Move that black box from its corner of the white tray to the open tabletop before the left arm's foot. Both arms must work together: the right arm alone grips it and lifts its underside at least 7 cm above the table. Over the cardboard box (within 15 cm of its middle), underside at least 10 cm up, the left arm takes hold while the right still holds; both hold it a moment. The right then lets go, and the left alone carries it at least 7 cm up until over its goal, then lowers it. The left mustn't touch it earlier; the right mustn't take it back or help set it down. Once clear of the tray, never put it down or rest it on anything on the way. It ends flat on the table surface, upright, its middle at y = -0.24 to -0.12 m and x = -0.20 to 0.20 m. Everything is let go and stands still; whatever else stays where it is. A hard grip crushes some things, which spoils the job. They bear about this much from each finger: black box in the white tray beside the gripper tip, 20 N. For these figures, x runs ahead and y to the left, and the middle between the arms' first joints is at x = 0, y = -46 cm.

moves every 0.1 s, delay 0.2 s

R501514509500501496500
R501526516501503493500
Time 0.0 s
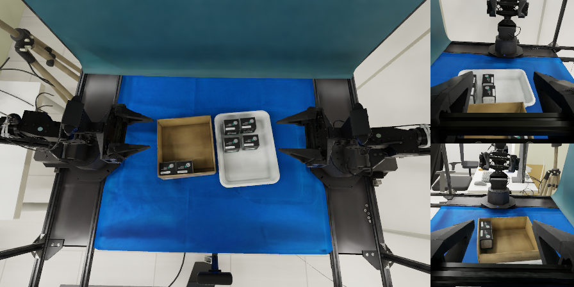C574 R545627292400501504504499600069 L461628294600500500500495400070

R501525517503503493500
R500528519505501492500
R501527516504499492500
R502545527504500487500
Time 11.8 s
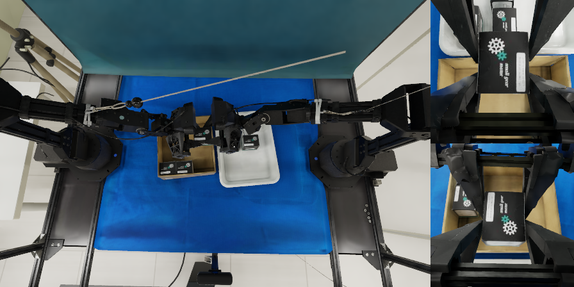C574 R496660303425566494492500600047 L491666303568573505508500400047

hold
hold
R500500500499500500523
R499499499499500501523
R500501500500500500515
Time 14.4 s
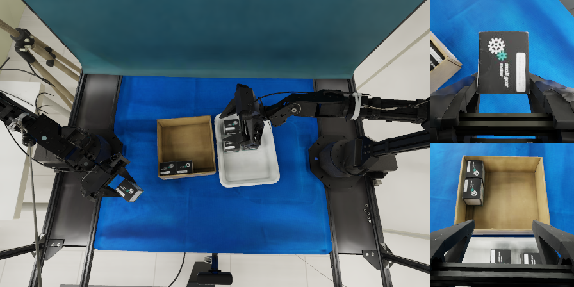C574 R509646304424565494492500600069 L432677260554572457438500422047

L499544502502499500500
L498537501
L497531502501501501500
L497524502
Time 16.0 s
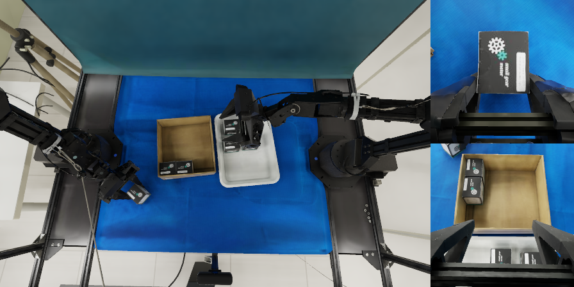C574 R509647304425566494492500600069 L432698259554572457437500422047

L498502502
L498502502501501500523
L498502502501500500523
L501499499500500499514
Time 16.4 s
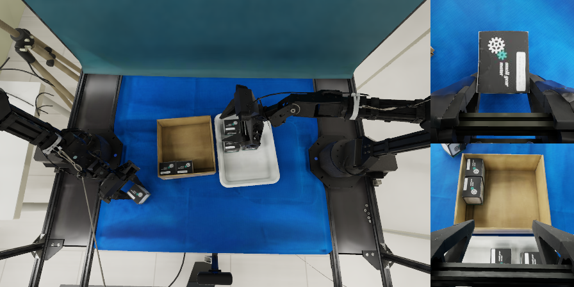C574 R509647304425566494492500600069 L431698260553573458437500422056

L502497497
L502497496
L502498496
L501498497
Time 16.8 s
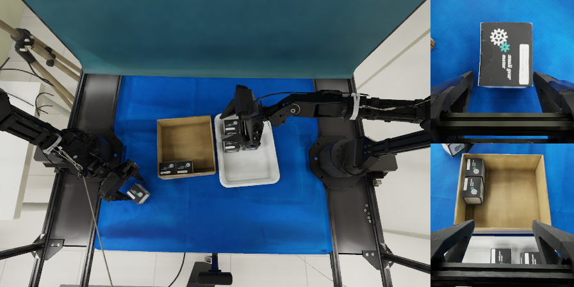C574 R509647304425566494492500600069 L431699261553574459438501421069

L501486498
L501473499
L502458499
L503449499
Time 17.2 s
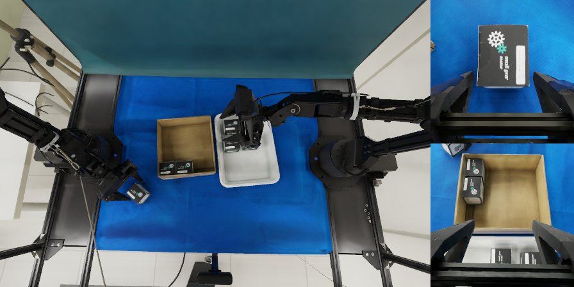C574 R509647304425566494492500600069 L431695261553573458437501422069

L503451499
L503455498
L504470498
L504483498
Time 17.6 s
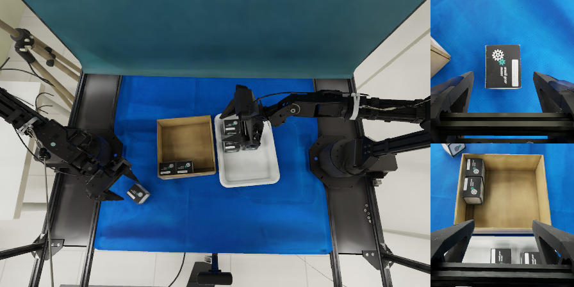C574 R509647304425566494492500600069 L430681260553574457436501423069

L505491498
L505493498
L505493498
L505492497
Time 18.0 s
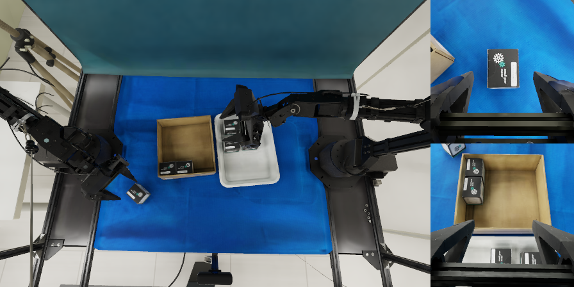C574 R509647304425566494492500600069 L430678260553574458437501423069

L504495499
L502497499
hold
hold
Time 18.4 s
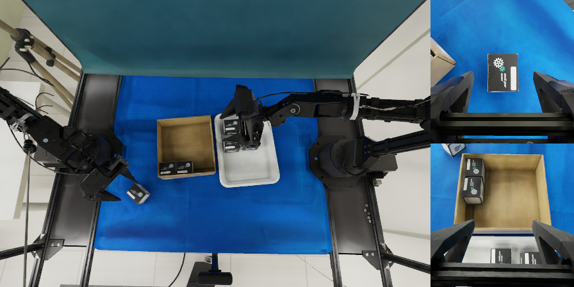C574 R509647304425566494492500600069 L431676260553573457437501423069

hold
hold
hold
hold
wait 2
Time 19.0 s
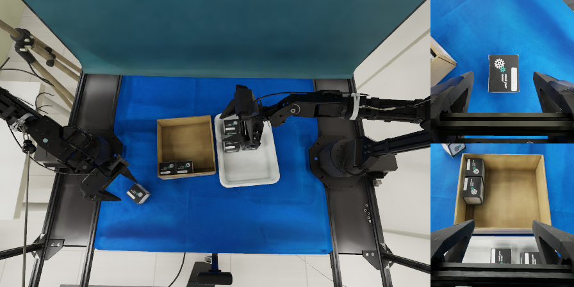C574 R509647304425566494492500600069 L431676260554573457437501422069

hold
hold
hold
hold
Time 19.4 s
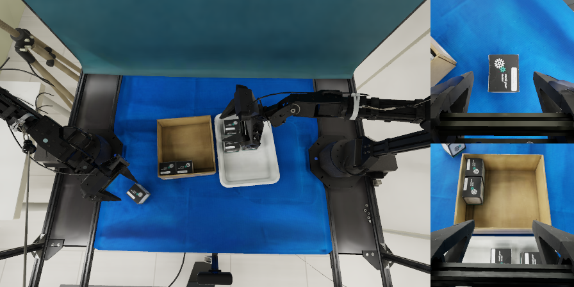C574 R509647304425566494492500600069 L431676260554573457437501422069

hold
hold
hold
hold
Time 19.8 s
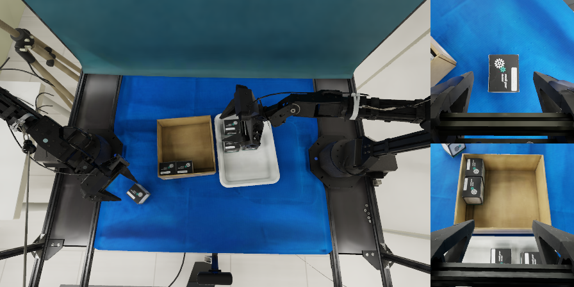C574 R509647304425566494492500600069 L431676260554573457437501422069

done
